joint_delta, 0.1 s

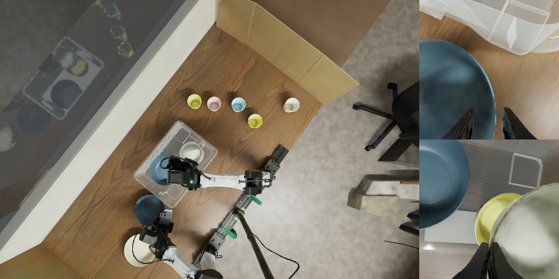R joints 36 112 102 -65 19 23, 389 -50 180, 38 -13 -92, 12 -97 19, 4. L joints 9 85 48 -32 26 73, 318 238 101, 40 -36 -84, -87 -43 -23, 26. Camera 307 -146 1443, 5 -6 -100, -79 -61 0

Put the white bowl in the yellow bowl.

R506520414577510515496 L501525483527501506501
